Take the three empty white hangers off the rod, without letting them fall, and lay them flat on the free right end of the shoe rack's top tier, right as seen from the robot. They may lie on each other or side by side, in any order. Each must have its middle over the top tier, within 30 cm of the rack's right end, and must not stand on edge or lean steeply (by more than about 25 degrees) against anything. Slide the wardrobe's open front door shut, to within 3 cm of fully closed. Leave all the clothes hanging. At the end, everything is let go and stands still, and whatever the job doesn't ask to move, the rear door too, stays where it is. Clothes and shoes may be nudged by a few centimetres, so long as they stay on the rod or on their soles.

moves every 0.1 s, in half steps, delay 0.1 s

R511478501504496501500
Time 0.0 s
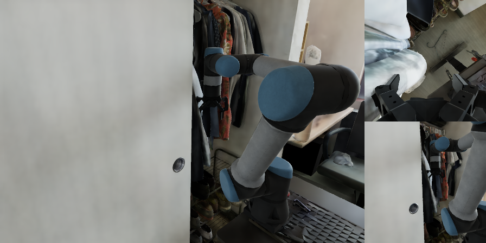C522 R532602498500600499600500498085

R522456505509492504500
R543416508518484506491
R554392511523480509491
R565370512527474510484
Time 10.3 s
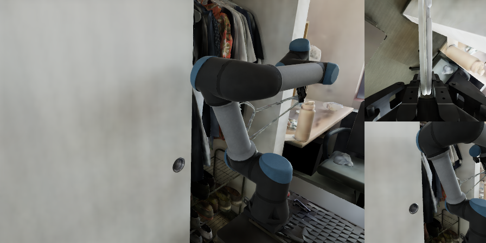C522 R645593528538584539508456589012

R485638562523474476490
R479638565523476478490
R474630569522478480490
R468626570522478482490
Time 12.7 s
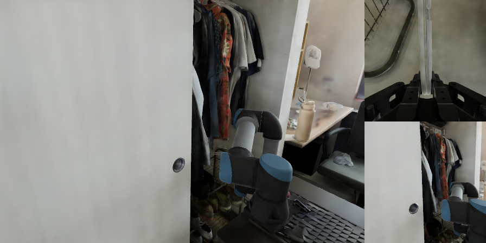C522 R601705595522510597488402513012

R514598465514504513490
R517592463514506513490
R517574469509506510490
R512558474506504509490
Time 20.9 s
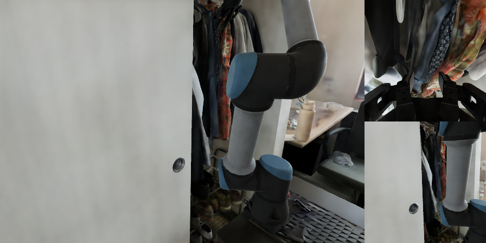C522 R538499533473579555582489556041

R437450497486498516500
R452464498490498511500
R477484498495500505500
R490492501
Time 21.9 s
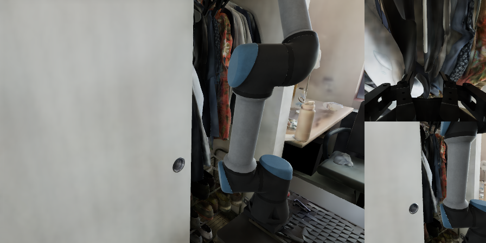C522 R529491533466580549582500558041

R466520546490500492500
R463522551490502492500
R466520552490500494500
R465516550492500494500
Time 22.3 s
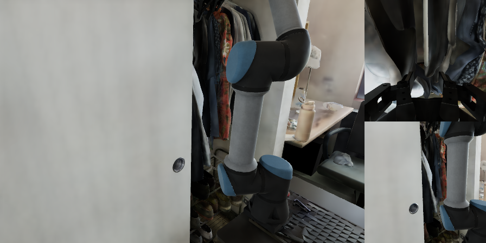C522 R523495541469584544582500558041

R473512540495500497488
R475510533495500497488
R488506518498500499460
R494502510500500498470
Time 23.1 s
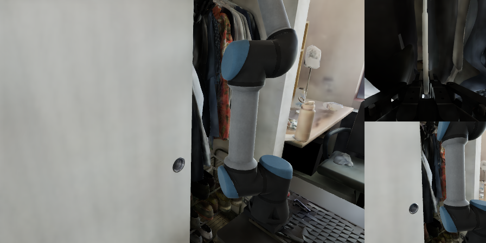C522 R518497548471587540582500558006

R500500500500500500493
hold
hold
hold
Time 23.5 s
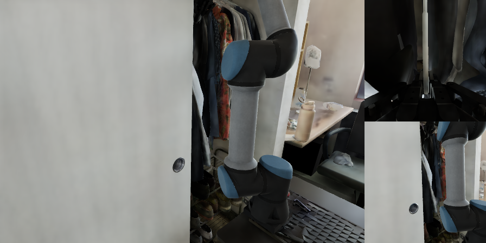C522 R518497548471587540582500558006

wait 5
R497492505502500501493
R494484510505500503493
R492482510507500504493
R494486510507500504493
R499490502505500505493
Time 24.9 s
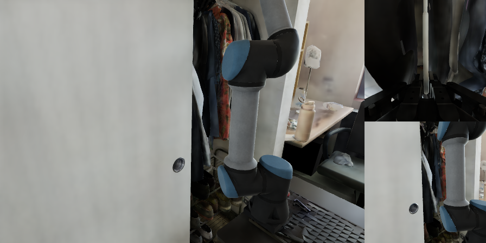C522 R518492548468583545581500558006

R535488450
R550494429
R558500419
R572506403500496500493
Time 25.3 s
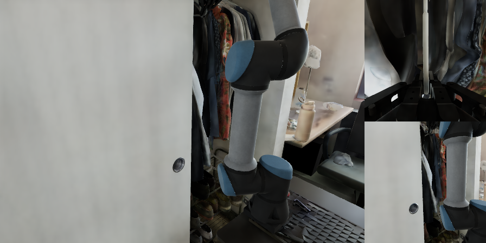C522 R525491538468583546581500558006

R581506395498492499493
R581510399498490499493
R576512408498490499493
R557512434500492500493
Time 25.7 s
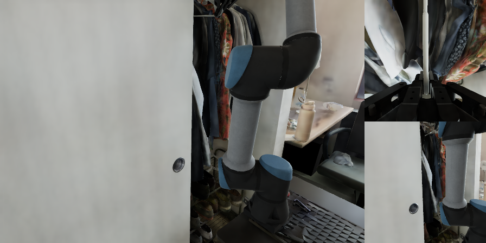C522 R539492520466584543579500562006

R541508452500492500493
R519504479
R508502492
hold
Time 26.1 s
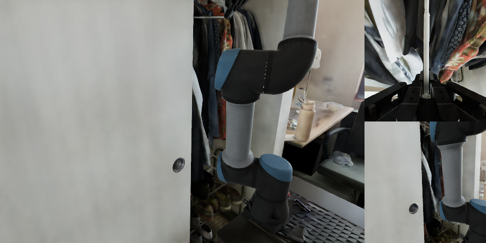C522 R546494512464584542576500565006

hold
hold
hold
hold
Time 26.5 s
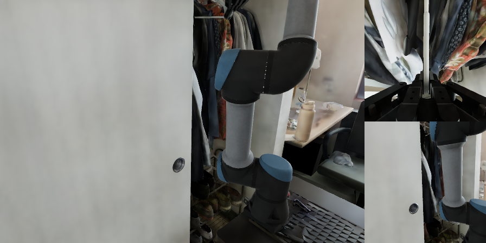C522 R546494512464584542576500565006

hold
R524502490498498499493
R546504478497494497493
R579506461497488497493
R593506453497484497493
R609510450497484497494
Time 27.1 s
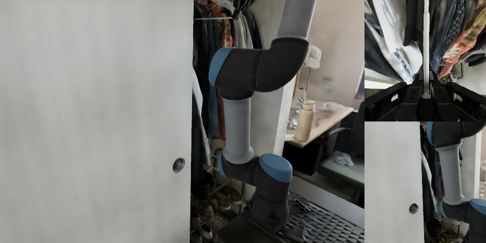C522 R558495505463585537572500570006

R614514452497484497494
R628524451497484497494
R638528450500482498494
R648536448500482498494
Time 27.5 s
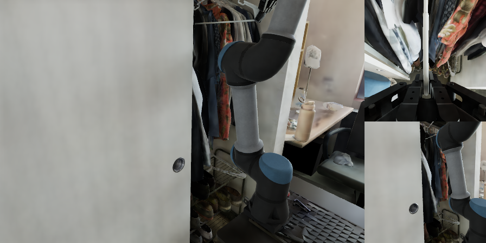C522 R580498496462587532564500577006

R648538450500482500494
R650542456500484498494
R651544461501484498494
R652550472500486494494
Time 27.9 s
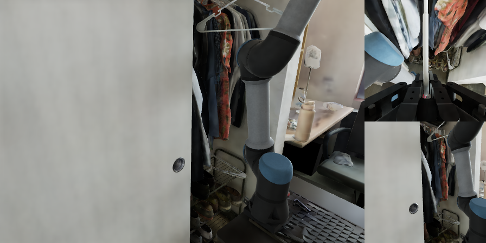C522 R604505489459587528556499583006

R652554480501486489494
R632570501497490482494
R616584518496492474494
R582608545491496463494
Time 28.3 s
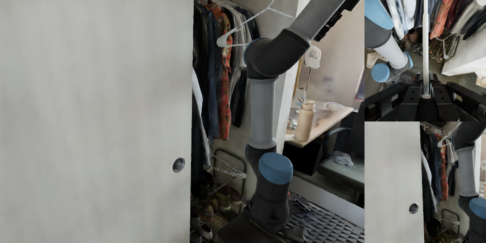C522 R633518487467591525549494587006

R563622562490500453494
R546632575487502448494
R544630575486502446494
R540632576489500447494
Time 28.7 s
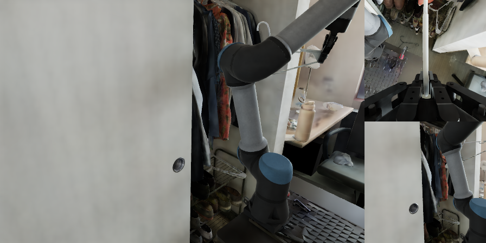C522 R644542500497598517546486588006

R536632576491498449494
R527636574497494449494
R518638572504490450494
R505642567512482451494
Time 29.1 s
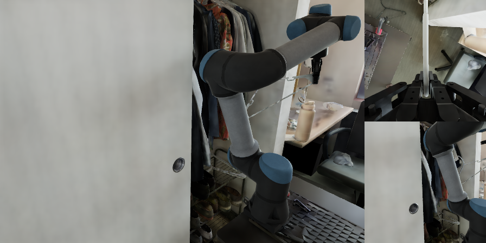C522 R650567514529594516536474590006

R496642565517476454494
R487642563520470456494
R485640562522470457494
R481634563524472463494
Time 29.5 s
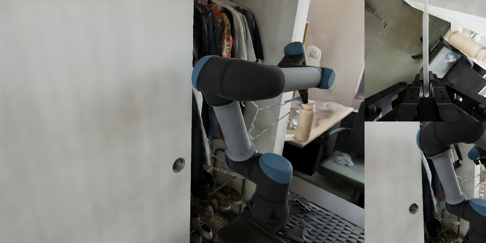C522 R648593526551579534510456589006

R479630563523474467494
R477624564520476474494
R475622564521478478494
R470618568520480482494
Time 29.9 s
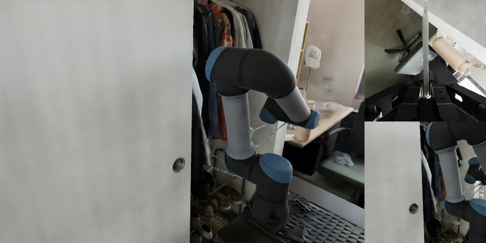C522 R645614536557565551490444583006

R464618569521480484494
R452610578522484490494
R445606582526486496494
R433596592525488500494
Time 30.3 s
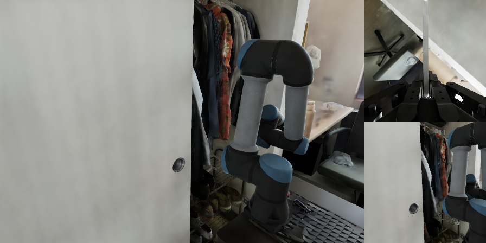C522 R638634550556551566475435572006

R429590593525490502494
R423582596526492504494
R425582593526492506494
R425582593524492506494
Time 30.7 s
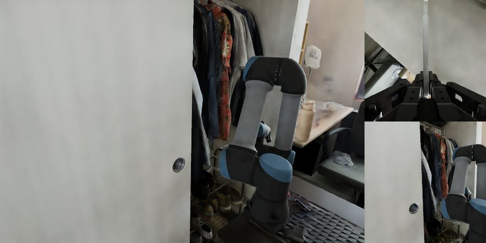C522 R623652569550538578472422556006

R427584593524492506494
R436592580527492508494
R446600570527492510494
R458606552528492512494
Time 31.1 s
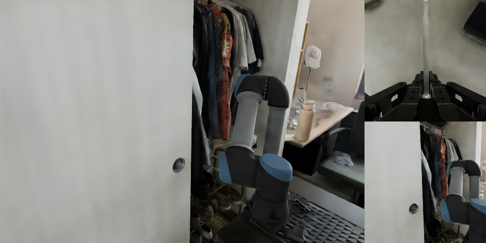C522 R613666583545528585473414542006

R464608544526492514494
R476612529526494514494
R480616519524496514494
R491618498522498515494
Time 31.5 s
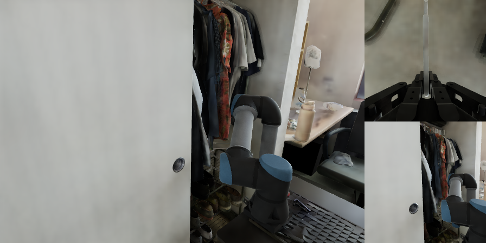C522 R607685591539516591479406526006

R497618486523500517494
R508614473521502517494
R512612468519504516494
R521602460514506515494
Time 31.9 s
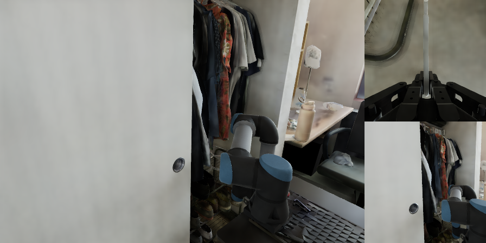C522 R607706588538506592489401511006

R525594459514506513494
R522572465509506510494
R516556473506504509493
R509528485
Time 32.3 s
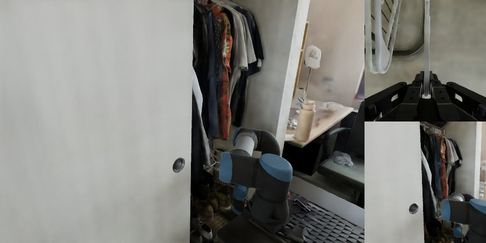C522 R611722581541502591497400504006

R504514493
hold
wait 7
R503514497
R505528497
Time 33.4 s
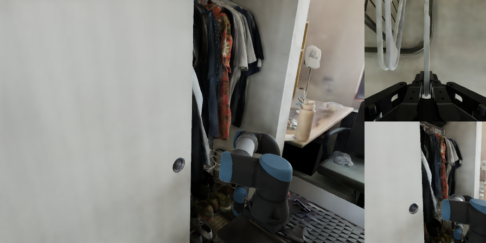C522 R611724580542502591498400503006

R505538495
R503540495502500500493
R503538495
R503534495
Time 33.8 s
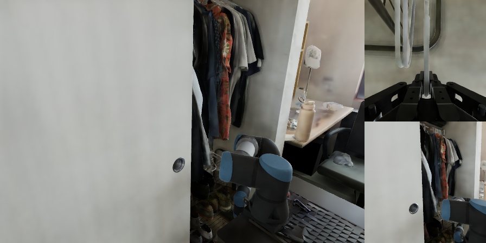C522 R612731579542501591498400502006

R503518497500502500540
R502508500500500500540
R500500500500500500540
R498500500500500500529
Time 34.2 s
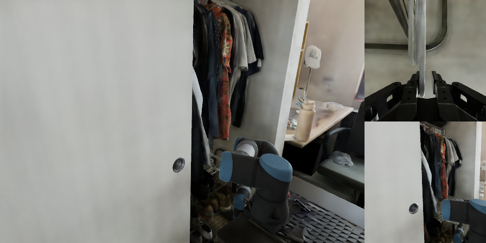C522 R613734579543501590498400502024

R498500500500500500517
R499500502500500500505
hold
hold
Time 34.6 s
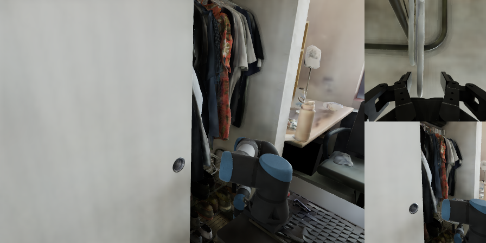C522 R613734579543501590498400502047

hold
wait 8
R519498487500510502500
R539496476500522502500
R545476474502524501500
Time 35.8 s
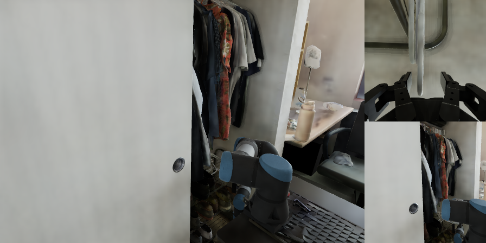C522 R616734577548502588499400502047

R537458484506520500500
R523416500511508501500
R515386511515502500500
R500354525515492502500
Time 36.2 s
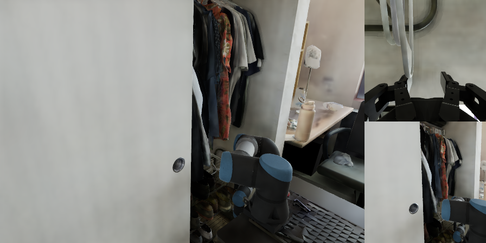C522 R620724576555499584500400498047

R491348531515488502500
R478344543513484503500
R471344549513482501500
R468340545511482503500
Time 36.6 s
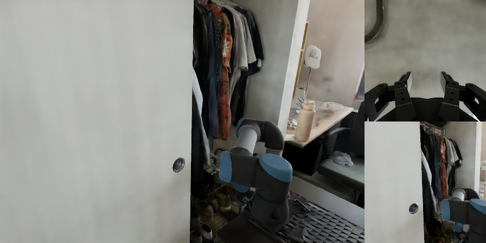C522 R617694583547491588502401489047

R473338538512484505500
R481336521510488508500
R488334511509490510500
R488336495497488513500
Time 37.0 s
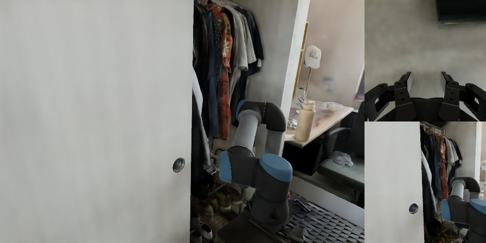C522 R613668588540488591507402483047

R486336487489486515500
R476350469469480516500
R469360458454474516500
R464386449444472514500
